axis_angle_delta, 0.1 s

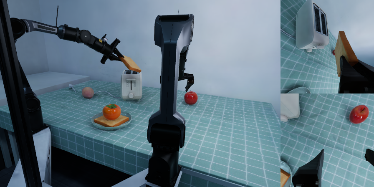R 409 -197 139, 44 15 -89, 34 -94 1, 99. L 391 100 272, 78 -39 -49, 19 -59 78, 14. Camera -426 -435 371, 85 44 -29, 46 -89 0

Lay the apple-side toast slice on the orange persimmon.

right position: 3.5 -1.1 -0.2; rotation: 0.40 -0.72 -0.57 1.7; gripper: 10.0
left position: -2.2 -0.7 0.1; rotation: -0.97 -0.25 0.01 7.2; gripper: 0.8
